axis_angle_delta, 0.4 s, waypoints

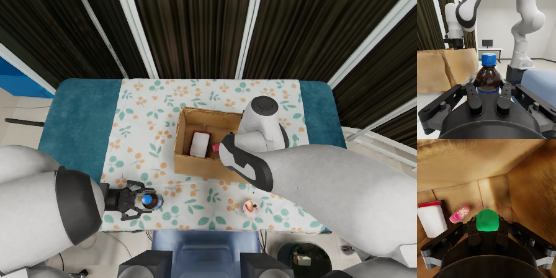R 510 -141 84, 0 0 -100, -29 -96 0, 47. L 292 202 114, 1 -99 -15, -100 -1 0, 54. Camera 240 -1 850, 37 0 -93, 2 -100 1

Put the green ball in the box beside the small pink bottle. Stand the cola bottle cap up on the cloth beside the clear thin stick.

right position: 0.1 0.1 -2.5; rotation: 0.80 -0.59 -0.02 0.3; gripper: 3.0
left position: -0.1 0.0 -1.1; rotation: -0.91 0.41 0.10 0.4; gripper: 3.6
